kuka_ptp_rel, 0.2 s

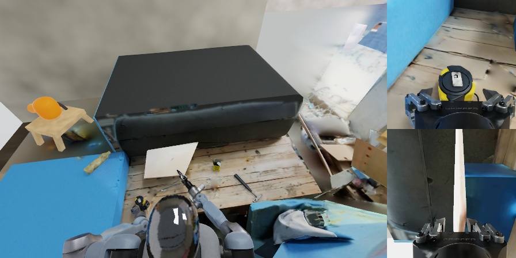R joints -42 79 -16 61 110 -3 -23, 600 95 165, 78 62 1, 1 0 -100, 41. L joints 48 -31 39 -96 -81 -24 -51, 411 399 30, 70 32 -64, 42 -91 0, 94. Camera -93 -65 1387, 69 2 -72, -1 -100 -3

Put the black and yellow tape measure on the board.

R: PTP_REL {A1 -2.89, A2 -4.51, A3 -0.07, A4 5.93, A5 -0.38, A6 0.33, A7 1.64}
R: GRIP(42.3)
L: PTP_REL {A1 -0.47, A2 -0.74, A3 -0.08, A4 1.39, A5 -0.20, A6 0.39, A7 0.37}
L: GRIP(54.0)
